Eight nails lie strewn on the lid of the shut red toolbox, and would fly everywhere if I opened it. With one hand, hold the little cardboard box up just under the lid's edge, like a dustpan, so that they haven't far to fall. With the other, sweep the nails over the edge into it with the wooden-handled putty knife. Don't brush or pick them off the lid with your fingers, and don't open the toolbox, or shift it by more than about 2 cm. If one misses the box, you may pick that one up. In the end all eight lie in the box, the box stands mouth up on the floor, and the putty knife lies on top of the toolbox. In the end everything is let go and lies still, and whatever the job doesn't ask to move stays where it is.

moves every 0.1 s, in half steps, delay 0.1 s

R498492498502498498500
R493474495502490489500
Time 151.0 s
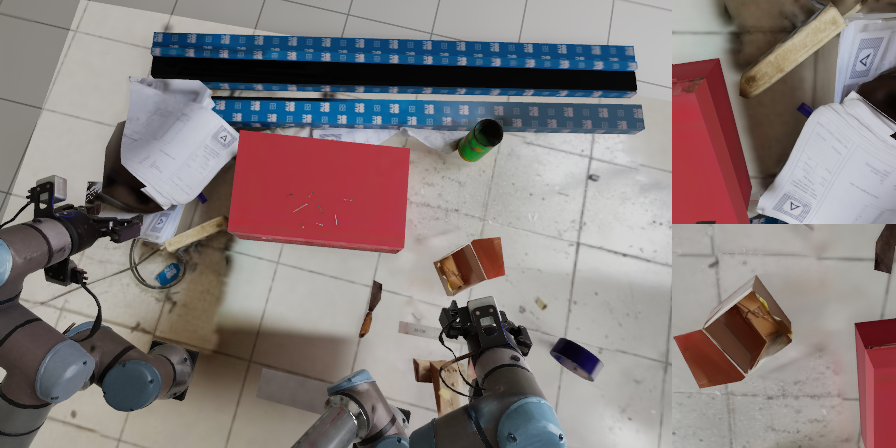C579 R571699247512587548403501523087 L391702295513589545404501527088

R482444492503478479500
R470410484504464464500
R456380477506450452500
R442358468505440439500
R428344461503436432500
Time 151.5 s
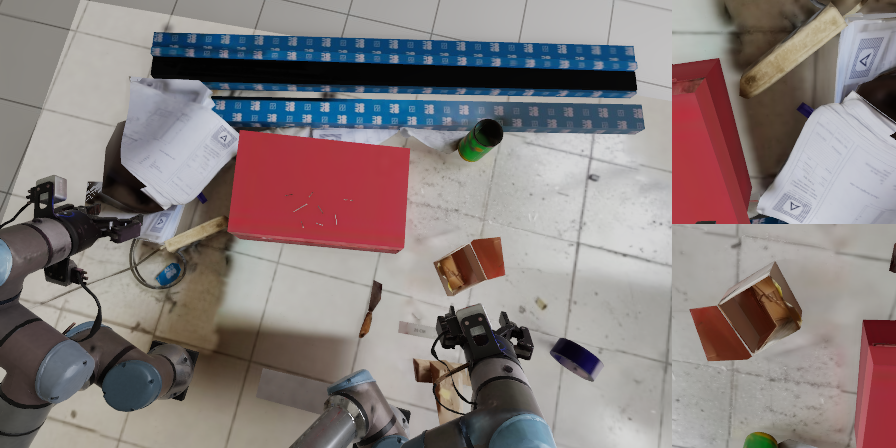C579 R568690245517584552401513510087 L391702295513589545404501527088

R416342455502434428500
R409348453500436426500
R409362453499442431500
R417386457497452439500
R435414467498464453500
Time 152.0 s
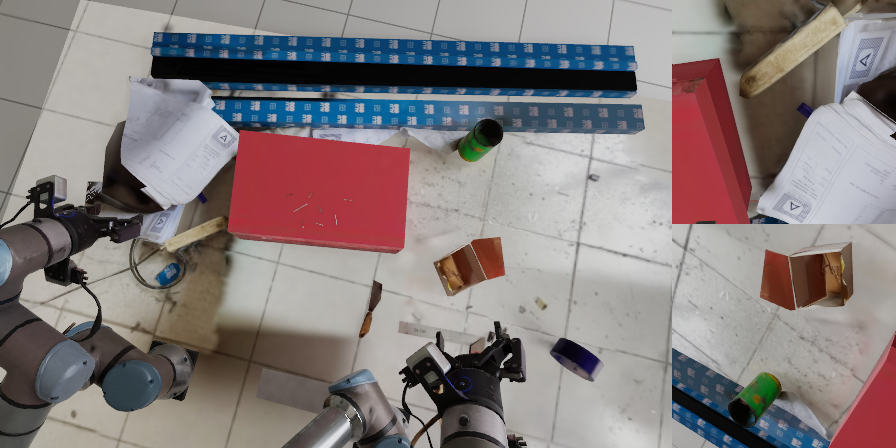C579 R556667239527575560414547479087 L391702295513589545404501527088

R456444477497476470500
R472468486498486482500
R484482493500492492500
R491490496
R496494499
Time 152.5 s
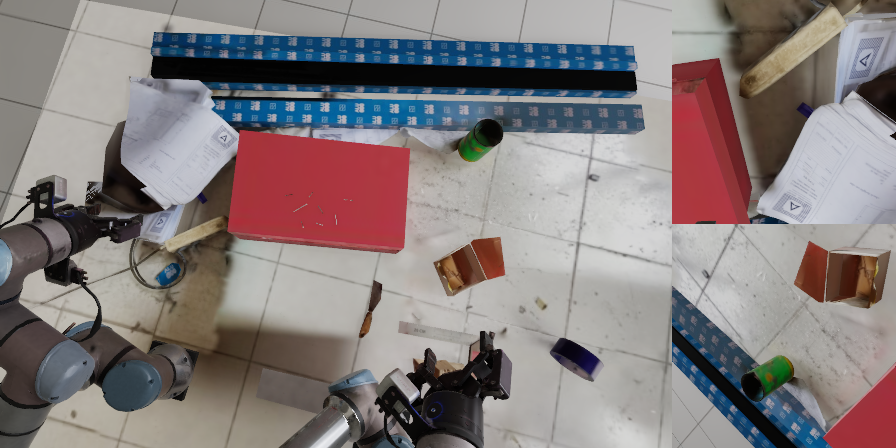C579 R549659235531572563426560468087 L391702295513589545404501527088

R498496498
hold
hold
hold
L507498505
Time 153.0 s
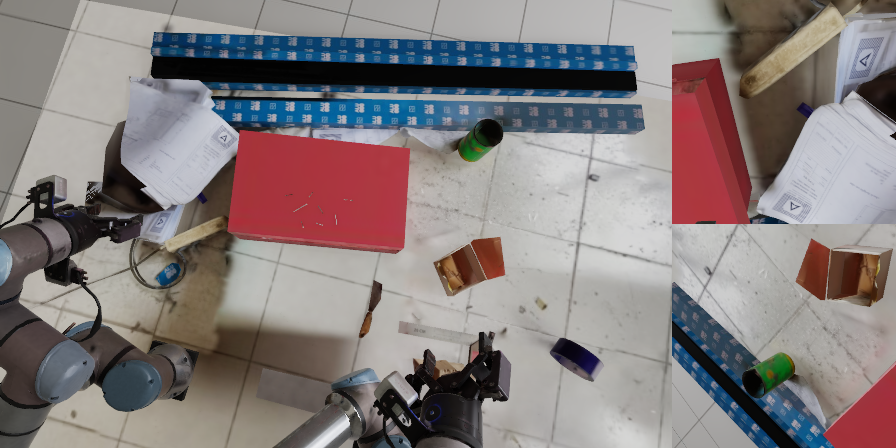C579 R549658235531571563427560468087 L391702295513589545404501527088

L531494520500504500500
L569490544500510500500
L619484572502516500500
L675484596502524500500
L733488614504530499500
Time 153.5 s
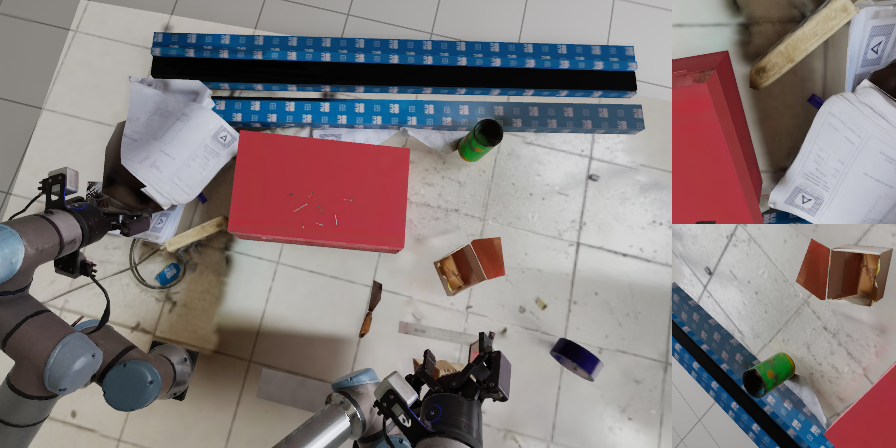C579 R549658235531571563427560468087 L398701300515589544405501530088

L697492591502526500500
L742502593504530499500
L792518588504534499500
L745518568504528499500
L805536561504534499500
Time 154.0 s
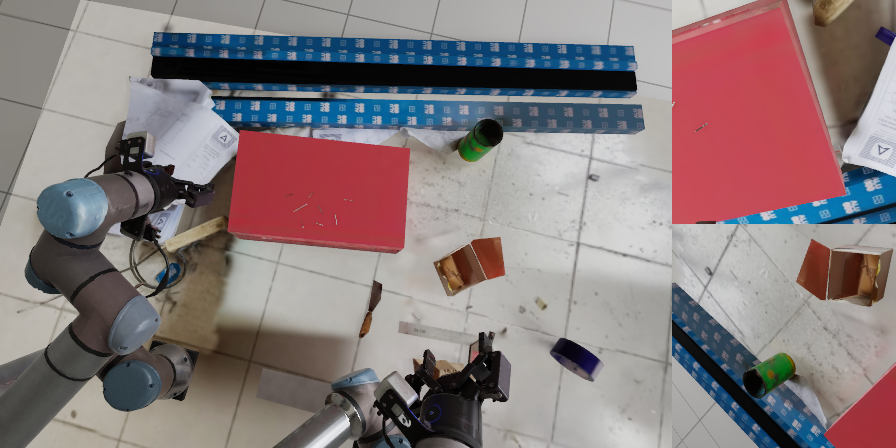C579 R549658235531571563427560468087 L432700315522588543410501544088

L730530538502524500500
L795554526502532500500
L729544514502524500500
L802572496502532498500
L734560491502524498500
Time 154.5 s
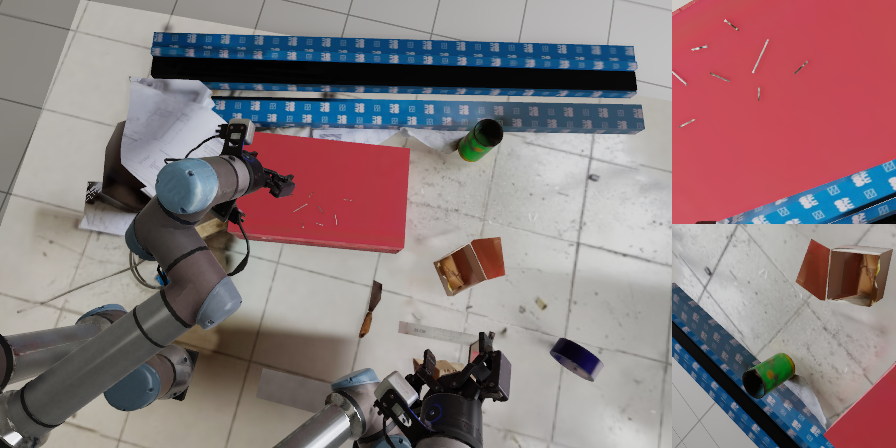C579 R549658235531571563427560468087 L472706321528587540418500557088

L806592464502530498500
L736574465502524498500
L802610430503530497500
L732588440502524500500
L789624400503530497500
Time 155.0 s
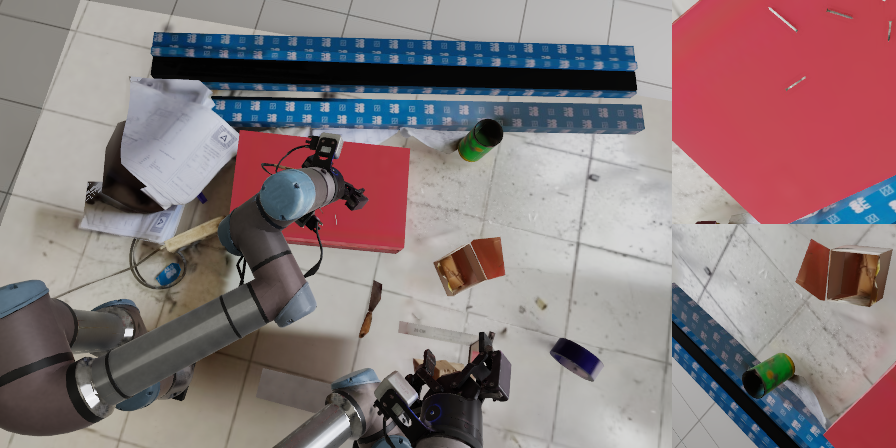C579 R549658235531571563427560468087 L513718317534587536427500569088

L719600418502524500500
L767636376502530498500
L701606400502522498500
L739640358502528498500
L680610388502520498500
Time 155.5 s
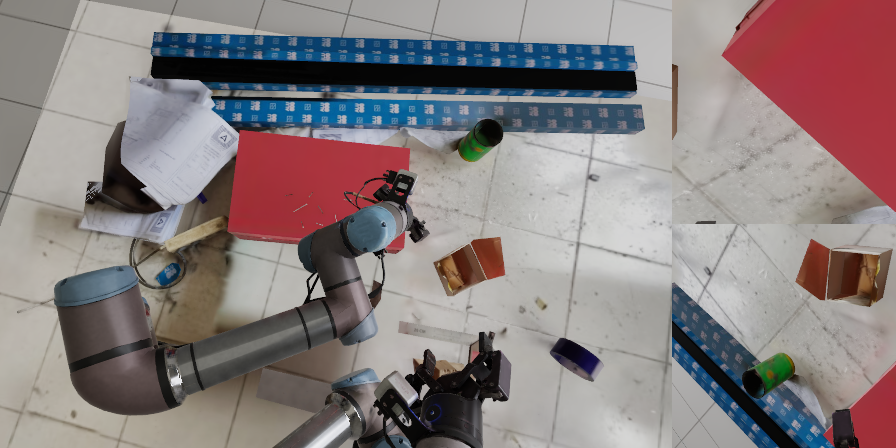C579 R549658235531571563427560468087 L550736303540586532438500578088

L706640349502526498500
L654608383502520500500
L671634351502524500500
L673648332502524498500
L637622361502520498500
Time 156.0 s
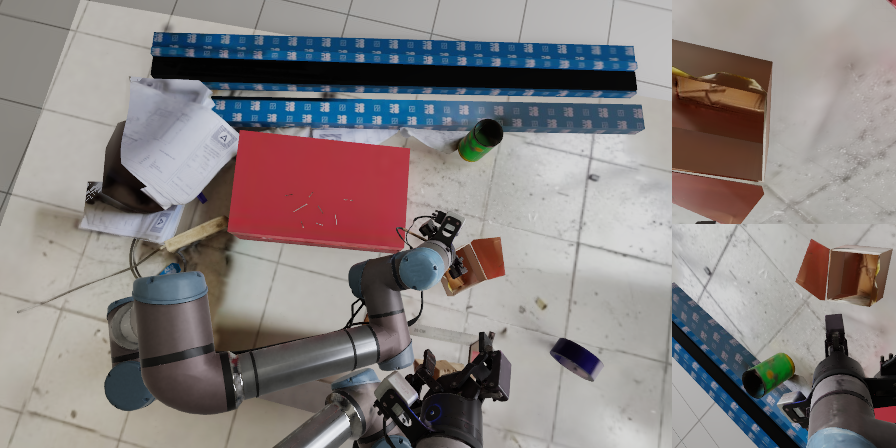C579 R549658235531571563427560468087 L578754283544585527447500585088

L628624357502518498500
L606610370500516498500
L585590393500514500500
L557564424500510500500
L535540453
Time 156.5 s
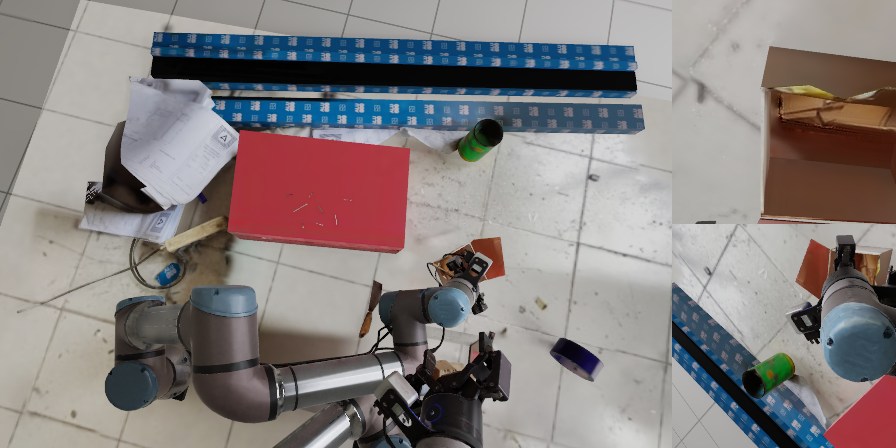C579 R549658235531571563427560468087 L595771264547585524455500589088

L519522475
L510510488
L505504493
L503502495
hold
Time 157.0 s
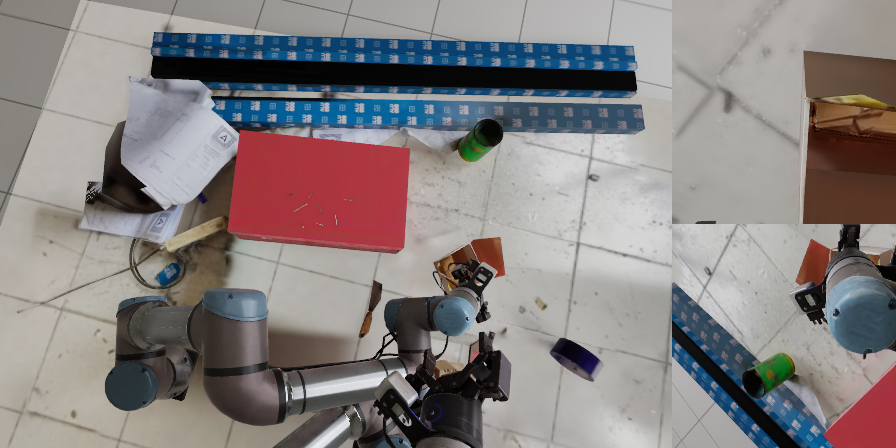C579 R549658235531571563427560468087 L599776258548585522458500591088

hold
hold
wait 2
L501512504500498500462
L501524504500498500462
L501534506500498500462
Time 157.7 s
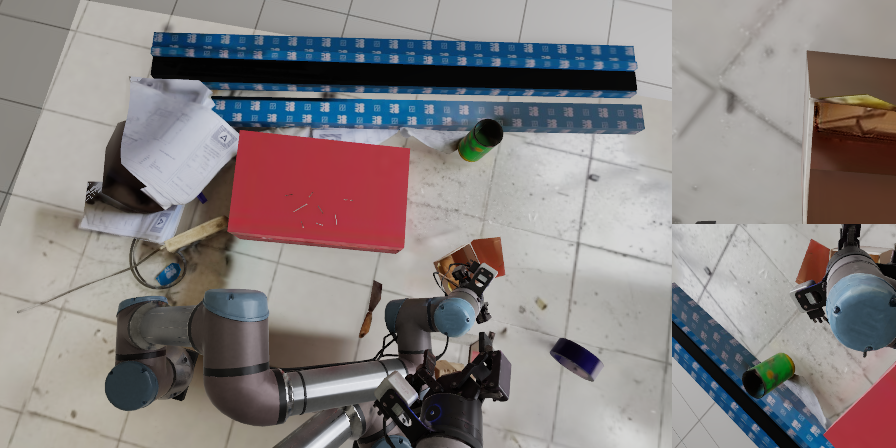C579 R549658235531571563427560468087 L600776258548585522458500591088

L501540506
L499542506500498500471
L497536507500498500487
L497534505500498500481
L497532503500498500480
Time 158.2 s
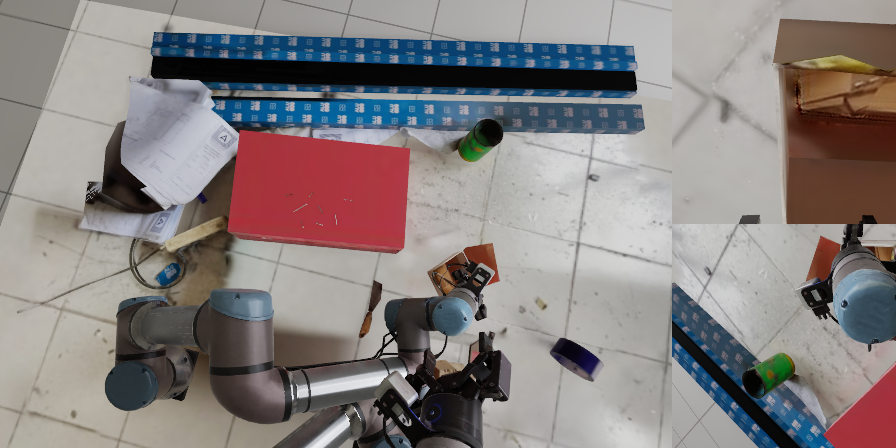C579 R549658235531571563427560468087 L600781258548585523457500590050

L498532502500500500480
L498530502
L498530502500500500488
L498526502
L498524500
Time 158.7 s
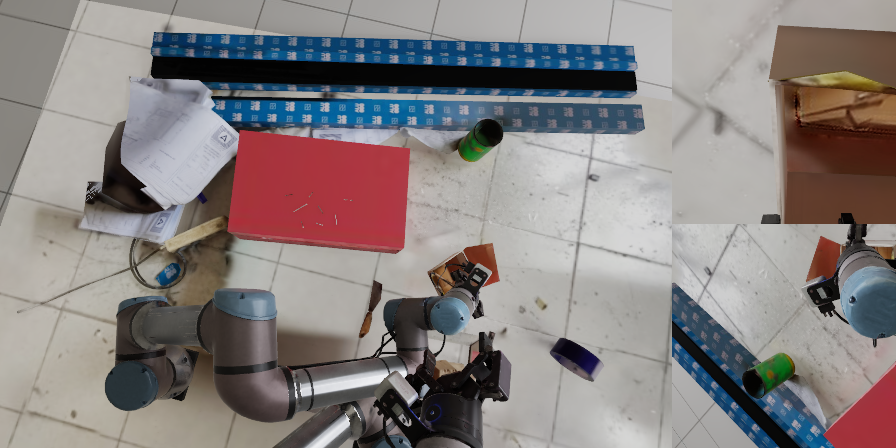C579 R549658235531571563427560468087 L600785259548584523457500590030

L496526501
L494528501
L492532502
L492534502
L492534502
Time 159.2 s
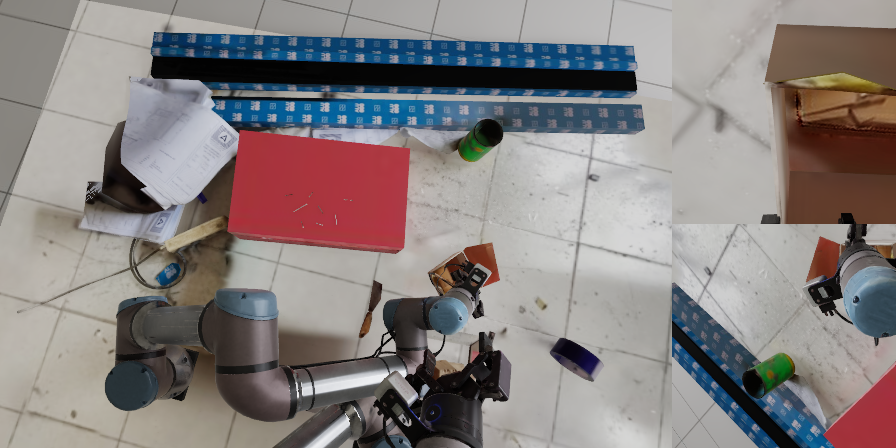C579 R549658235531571563427560468087 L601786259550584523457501590030

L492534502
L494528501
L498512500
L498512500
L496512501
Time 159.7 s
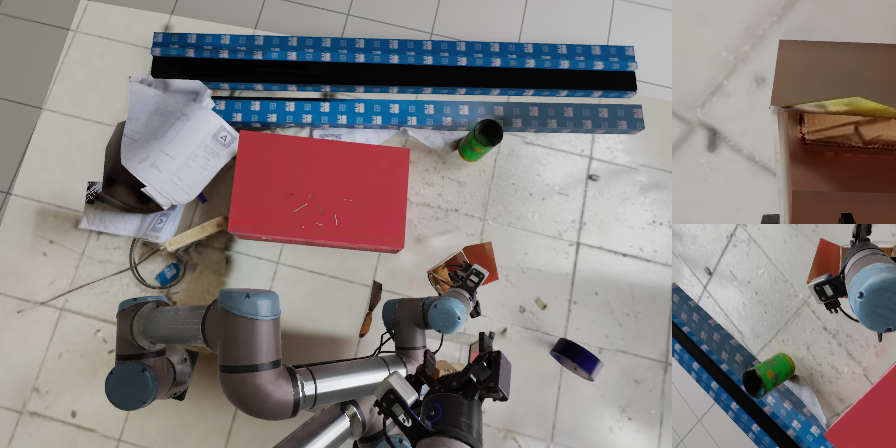C579 R549658235531571563427560468087 L600790259548585523457500590030

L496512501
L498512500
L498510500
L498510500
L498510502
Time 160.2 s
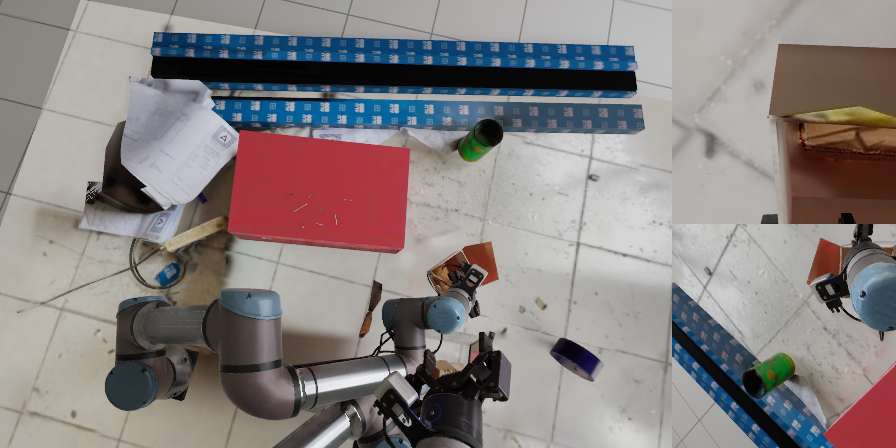C579 R549658235531571563427560468087 L600791259548585523457500590030

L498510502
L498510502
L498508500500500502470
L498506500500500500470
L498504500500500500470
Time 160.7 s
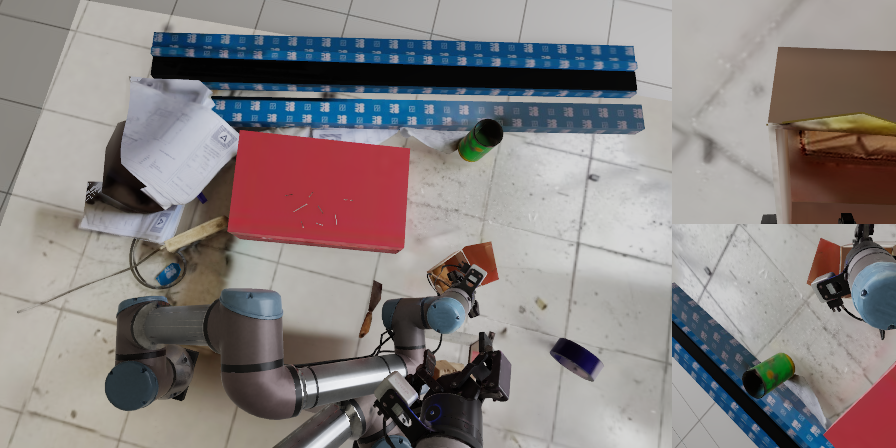C579 R549658235531571563427560468087 L600792259548585523457500590030

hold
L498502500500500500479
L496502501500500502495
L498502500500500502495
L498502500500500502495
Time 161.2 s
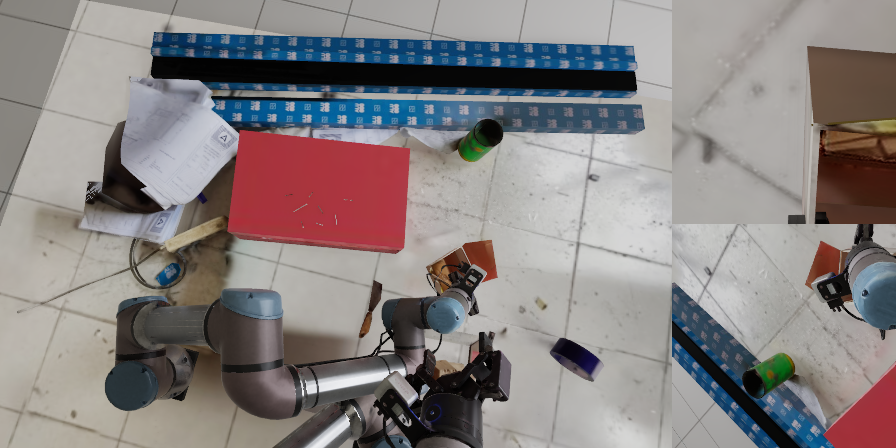C579 R549658235531571563427560468087 L600793259548584523457500590005

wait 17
L498490500
L498478500
L498466500
L500454502
L502444502
